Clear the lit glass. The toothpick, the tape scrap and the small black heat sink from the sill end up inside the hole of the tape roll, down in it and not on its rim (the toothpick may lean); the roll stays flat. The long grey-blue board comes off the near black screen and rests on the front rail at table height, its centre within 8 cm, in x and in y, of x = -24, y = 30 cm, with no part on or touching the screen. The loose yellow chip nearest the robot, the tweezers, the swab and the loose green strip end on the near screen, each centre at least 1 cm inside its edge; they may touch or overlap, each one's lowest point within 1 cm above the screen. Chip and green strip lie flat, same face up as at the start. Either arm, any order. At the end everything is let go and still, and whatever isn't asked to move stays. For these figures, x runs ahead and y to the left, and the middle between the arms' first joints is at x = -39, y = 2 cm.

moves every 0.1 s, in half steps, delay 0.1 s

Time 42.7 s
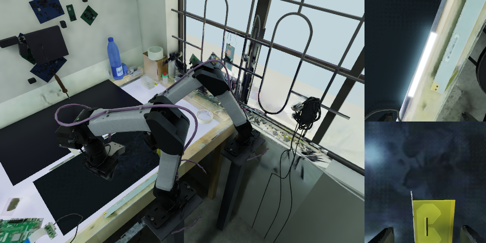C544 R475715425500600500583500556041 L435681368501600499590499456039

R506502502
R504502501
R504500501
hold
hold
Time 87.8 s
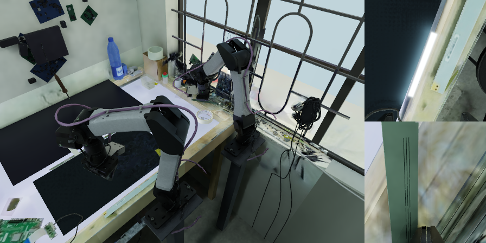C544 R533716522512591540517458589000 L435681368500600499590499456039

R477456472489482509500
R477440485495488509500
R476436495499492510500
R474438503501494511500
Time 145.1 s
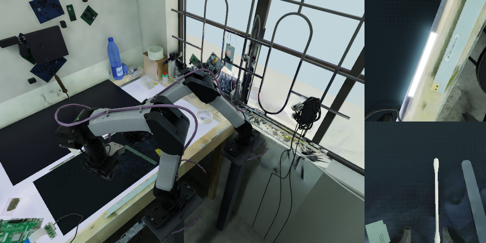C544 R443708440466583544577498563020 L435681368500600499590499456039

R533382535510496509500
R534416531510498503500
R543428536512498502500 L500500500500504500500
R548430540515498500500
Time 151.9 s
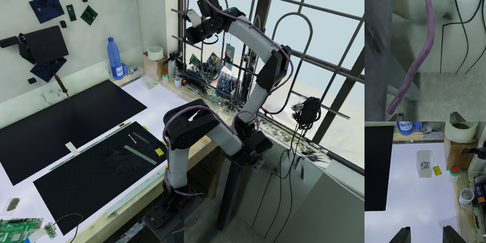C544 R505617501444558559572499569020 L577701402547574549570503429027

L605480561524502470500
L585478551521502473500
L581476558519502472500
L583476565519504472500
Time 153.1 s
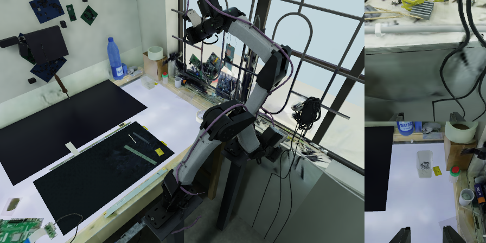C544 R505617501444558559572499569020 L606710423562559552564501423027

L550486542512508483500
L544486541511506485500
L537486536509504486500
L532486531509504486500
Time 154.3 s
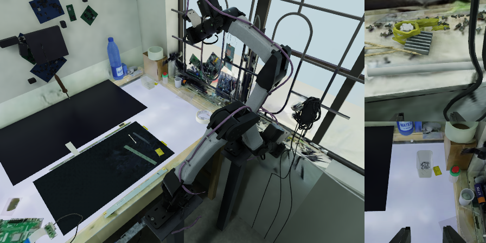C544 R505617501444558559572499569020 L615714432568554550559500419026

L516480517508500488500
L514480517508500488500
L514480517508498488500
L512482514507498490500
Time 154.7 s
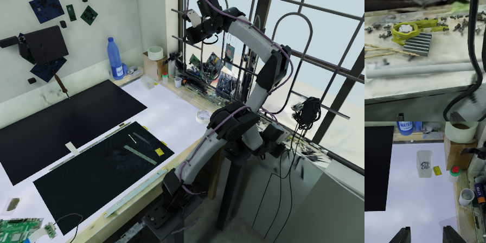C544 R505617501444558559572499569020 L615713432569553549558500419026

L509486511505498491500
L506490506504498495500
L503496503
L499500502
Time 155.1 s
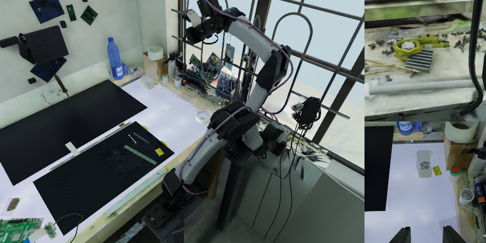C544 R505617501444558559572499569020 L617711434571549551558500419026

hold
L498504499
L498504499
L498504499
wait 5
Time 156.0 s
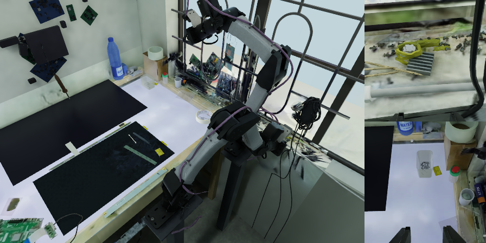C544 R505617501444558559572499569020 L617711434571549551559500419026

L503504503500502500494
L506504506500502500494
L513504512501502498490
L518502518501504496492
L520500523504504495491
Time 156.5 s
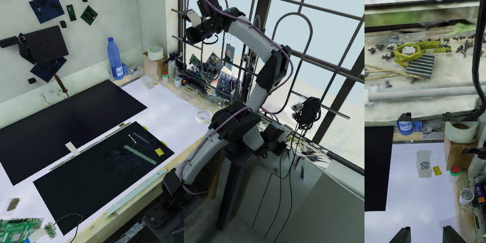C544 R505617501444558559572499569020 L618712435571548552559500419016

L520500525504506495495
L523500522504506495495
L525496520504508495500
L526494516504508495495
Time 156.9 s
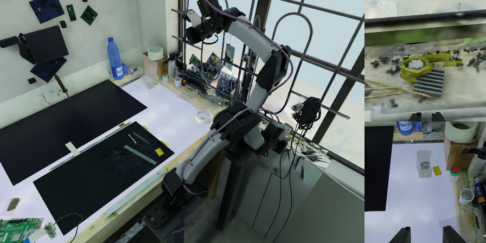C544 R505617501444558559572499569020 L621713439572546552559500419004

L525496514503508497500
L521500513502506499500
L520506510
L516510509
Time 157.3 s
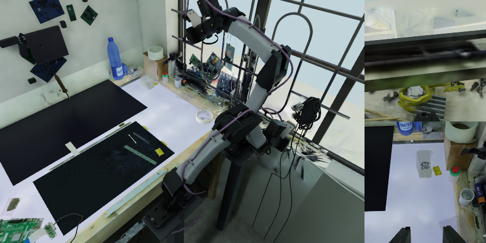C544 R505617501444558559572499569020 L625712442574543552558500418000

L515512507498504501504
L510510503
L508510502
L505512504
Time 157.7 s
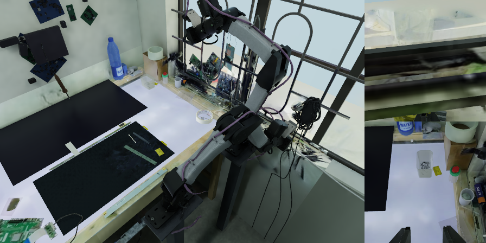C544 R505617501444558559572499569020 L628713444574543552558500418000

L505514504
L502516501
L501514498
L501510498
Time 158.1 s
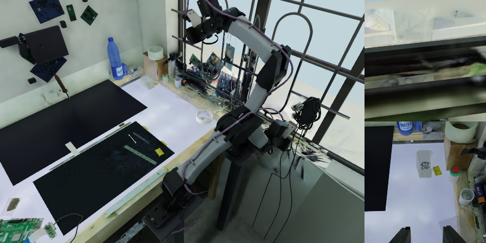C544 R505617501444558559572499569020 L628714444574543552558500418000

L501506498
L501506498
L501506498
L501506498
L501506498
L499506498
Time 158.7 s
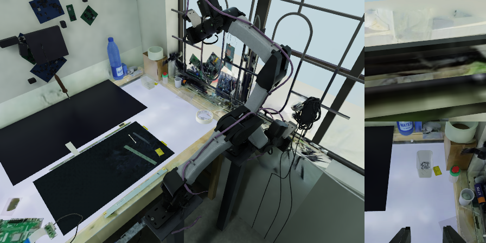C544 R505617501444558559572499569020 L629715444574543551557500418000

L499506498
L499506498
L499506498
L498506499
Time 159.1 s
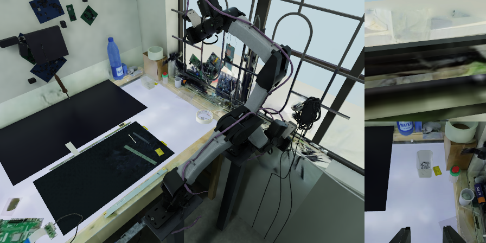C544 R505617501444558559572499569020 L629715444575543551556499417000

L498504499
L498506499
L498504499
L499506496
L502506494
L505506489
L507508483
L511508478
L511508476
L509508471
L509508465
L502508467
L492508470
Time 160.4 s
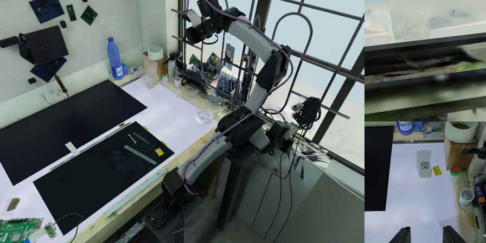C544 R505617501444558559572499569020 L630715442575543550556500417000

L489508476
L485508473
L482508469496498505500
L482508471496498507500
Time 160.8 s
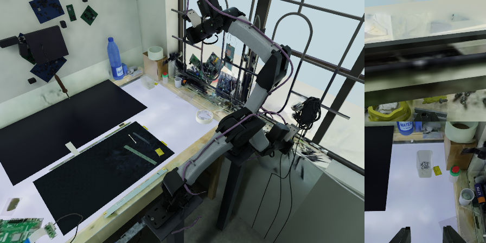C544 R505617501444558559572499569020 L630715441576541551556500417000

L485508473494498506500
L488508478494498506500
L487508479494498506500
L489508480494498506500
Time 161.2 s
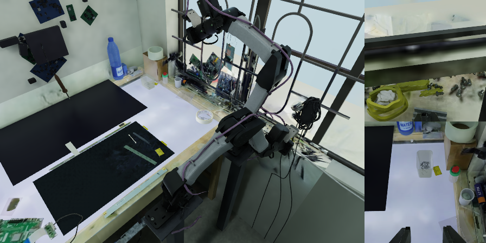C544 R505617501444558559572499569020 L629715439576540551556500417000

L489508480494498506500
L491508483494498506500
L493508488496500505500
L495508494
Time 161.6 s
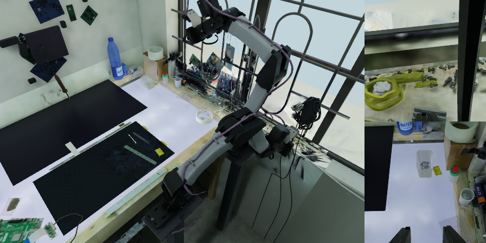C544 R505617501444558559572499569020 L628715437575542551556500417000

L496508499
L498506499
L498506499
L498506499
L498506499
L498506499
L498506499
L498506499
L498504499
L498504499
L498506499
L500500500
L503494503500500500500
L505490504501500498500
L507484504
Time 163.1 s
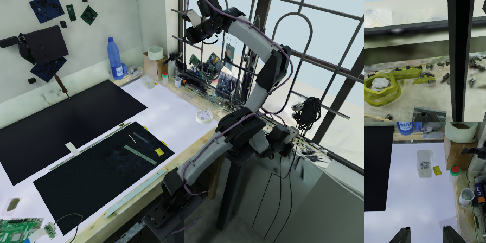C544 R505617501444558559572499569020 L628715437575543551556500417000

L507484504
L507482504
L507482504
L507482504
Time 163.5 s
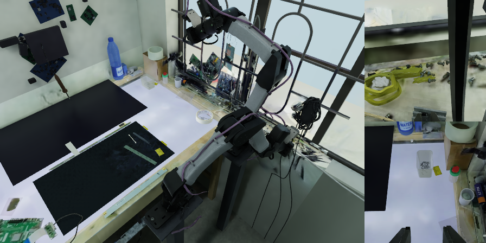C544 R505617501444558559572499569020 L628715437574544551556500417000

L507482504504500495500
L509482505504500495500
L509482505504500495500
L509482505504500495500
L507484504504500495500
L507484504504500495500
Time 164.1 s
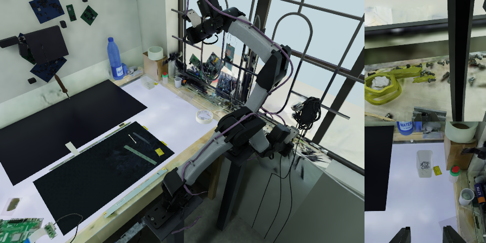C544 R505617501444558559572499569020 L628715437574544551556500417000

L507484504504500495500
L507484504502500494500
L507484504502500494500
L507484504504500495500
L507484504504500495500
L505486504504500495500
L505486504502500494500
L505486504502500494500
L505486504504500495500
L505486504504500495500
L505488504
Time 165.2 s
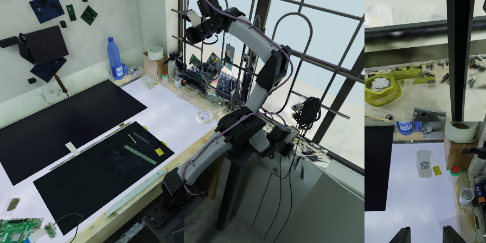C544 R505617501444558559572499569020 L628715437574544551556500417000

L503490503
L504492501
hold
hold
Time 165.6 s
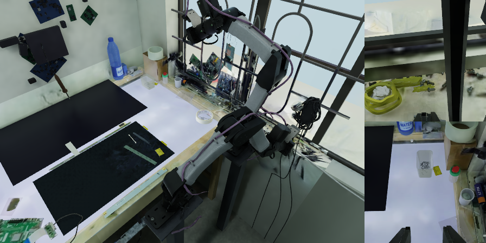C544 R505617501444558559572499569020 L629713437575542551556500417000

hold
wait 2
L498502499500500500538
L500502500500500500538
L500502500500500500522
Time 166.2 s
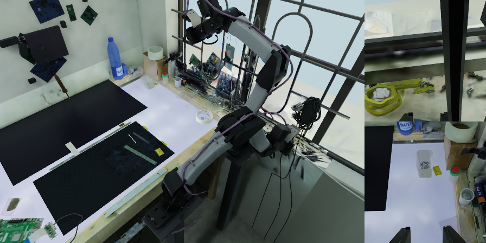C544 R505617501444558559572499569020 L629713437575542551556500417016

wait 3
L497506497497500503500
L495508496496500507500
L493514496493500508500
L492518493493500510500
L493518496493500510500
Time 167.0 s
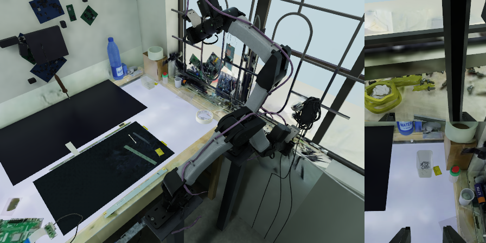C544 R505617501444558559572499569020 L629714437575543551556500417037

L493518496495500509500
L495518496496500507500
L495520496496500507500
L495520496496500507500
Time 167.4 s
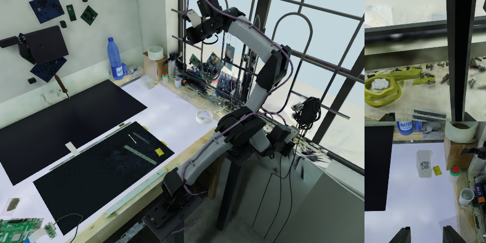C544 R505617501444558559572499569020 L628715437574545550556500417037

L495522496496498507500
L493522496496498507500
L493522496496500507500
L493522496496500507500
L493522496496500507500
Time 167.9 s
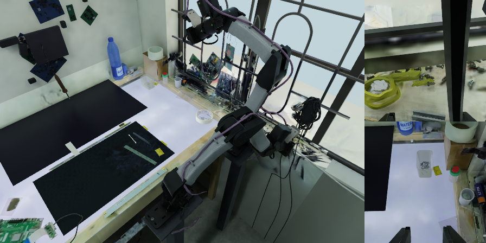C544 R505617501444558559572499569020 L629715437574545550556500417037

L495520496496500505500
L495516496
L497512497
L499512498
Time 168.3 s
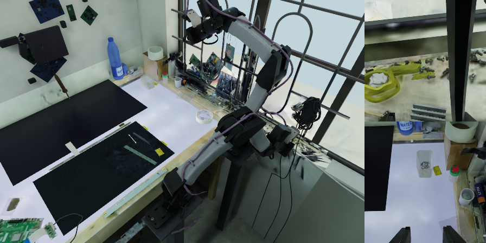C544 R505617501444558559572499569020 L628716437573547550556500417037

L499510498
L499508498
L498506499
L498506499
L498506499
L498506499
L498506499
L498506499
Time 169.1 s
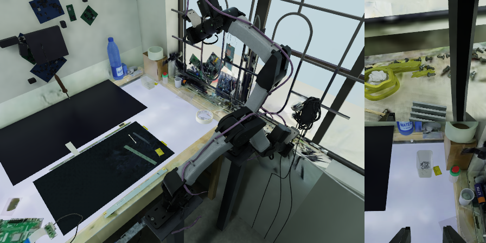C544 R505617501444558559572499569020 L628716437573547550556500417037

L498506499
L498506499
L498506499
L498506499498500501494
L498506499498500501494
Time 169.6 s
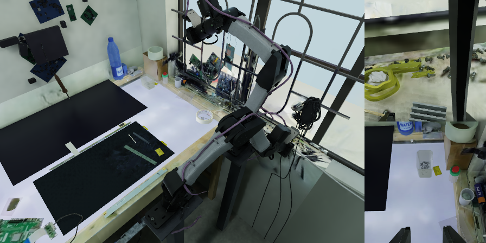C544 R505617501444558559572499569020 L628716437573547550556500417036

L498506499498500501488
L499504498499500502488
L497506497499500502488
L497504497499500502488
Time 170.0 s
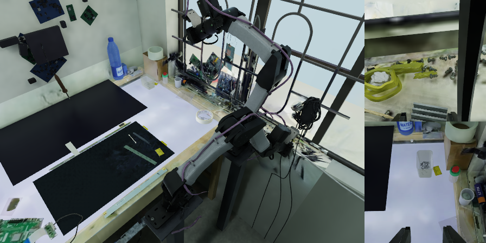C544 R505617501444558559572499569020 L628716437573547551557500418023

L499504498499502502488
L497506497499502502494
L499504498499502502494
L501500498499502502494
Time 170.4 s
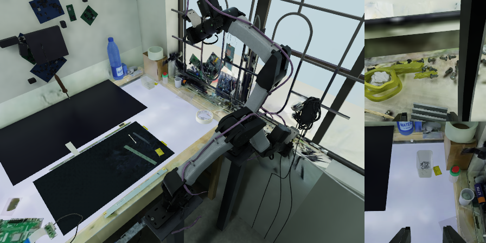C544 R505617501444558559572499569020 L628716437573547551557500418023

L502496499500502500504
L502490499
L502486499
L501482496
L499478496
L497478495499502502500
L497476495
L495478494
L497478495
L497478495
L497478495
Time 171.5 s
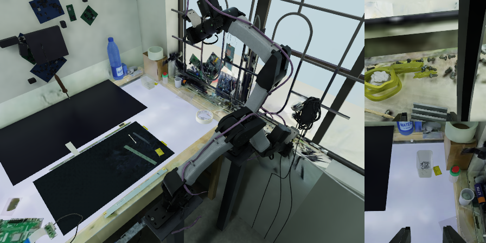C544 R505617501444558559572499569020 L628716437572547551557500418023

L497478495
L497478497
L500478500
L503480503
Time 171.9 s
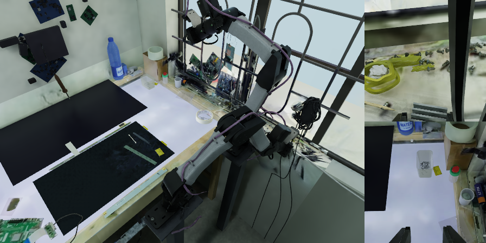C544 R505617501444558559572499569020 L627716436572550549556500417023

L505480504504498495500
L506480506504498495500
L506480506504498495500
L506480506504498495500
L506480506504498495500
L506480506504498495500
L506482506
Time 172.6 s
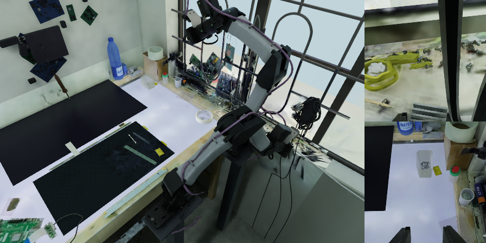C544 R505617501444558559572499569020 L627716435572550548556500417023

L505484506
L505488506
L505488506
L505490504
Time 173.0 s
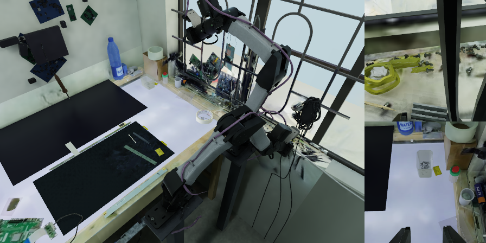C544 R505617501444558559572499569020 L627715436572550549556500417023

L505492504
L504492501
L504494501
L504496501
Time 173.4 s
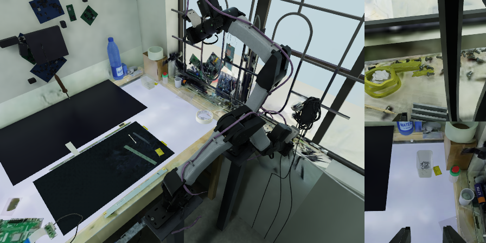C544 R505617501444558559572499569020 L627715436572548550557500418023

L502496501
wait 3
L499498498
L495496494
L491496489
L484496485
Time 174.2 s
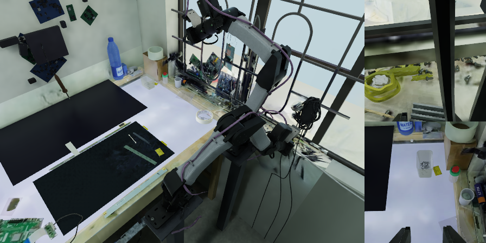C544 R505617501444558559572499569020 L628713436573547550557500418023

L473504479
L467510477
L459508471496498505500
L452502466494496506500
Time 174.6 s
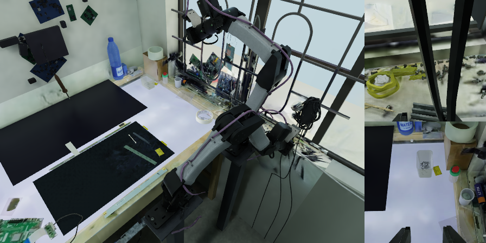C544 R505617501444558559572499569020 L626710434573546550556500417023

L440492457493492508500
L434484450491490510500
L438490456491490510500
L432500456489488515500
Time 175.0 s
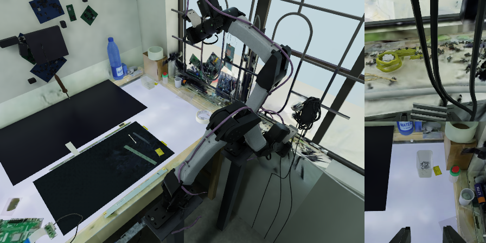C544 R505617501444558559572499569020 L619705428572548551558500418023

L422512455486486519500
L409518449484484524500
L426526461485486523500
L426524463485486523500
